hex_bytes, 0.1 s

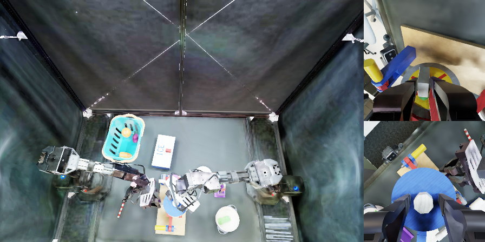R -7 953 100, -22 95 -21, -70 0 72, 41. L -89 1129 111, 41 78 -47, 7 48 87, 14. Camera 1247, 2 90 44, 100 -2 0

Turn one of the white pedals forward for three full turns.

8207F87A37F78137FB5138008008008067EC7F437D
